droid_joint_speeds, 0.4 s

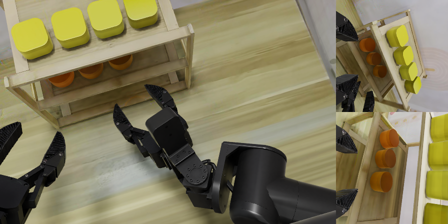R joints 5 -22 51 -111 -24 18 -43, 378 15 167, 86 21 -48, 23 -97 0, 64. L joints 37 40 17 -154 37 52 -8, 340 182 316, 67 -47 -58, -57 -82 0, 60. Camera 160 28 979, 20 -8 -98, -37 -93 0

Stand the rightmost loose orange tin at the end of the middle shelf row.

[0.26, -0.01, 0.03, 0.74, 0.27, -1.01, 0.07, 0.38, 0.00, 0.00, 0.00, 0.00, 0.00, 0.00, 0.00, 0.44]
